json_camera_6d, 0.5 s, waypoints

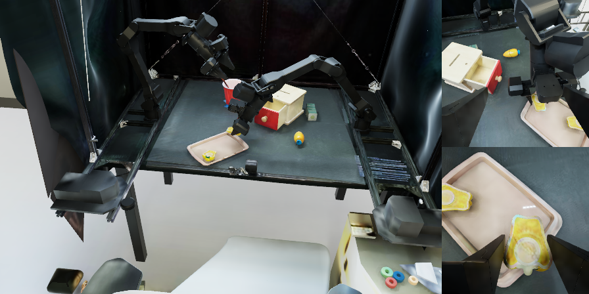R 56 -68 1440, -51 63 58, 22 -56 80, 43. L 29 -288 1368, 73 65 21, -31 58 -75, 86. Camera 872, 0 -80 -60
{"right": {"position": [0.056, -0.068, 1.440], "rotation": [-0.829, -0.540, -0.144, 0.222, -0.555, 0.801], "gripper": 0.043}, "left": {"position": [0.029, -0.288, 1.368], "rotation": [0.610, -0.485, -0.627, -0.309, 0.583, -0.752], "gripper": 0.086}}

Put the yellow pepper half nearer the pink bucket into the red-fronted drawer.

{"right": {"position": [0.108, -0.139, 1.483], "rotation": [-0.925, -0.068, -0.374, -0.205, -0.739, 0.642], "gripper": 0.000}, "left": {"position": [0.030, -0.288, 1.368], "rotation": [0.610, -0.485, -0.626, -0.308, 0.583, -0.752], "gripper": 0.086}}
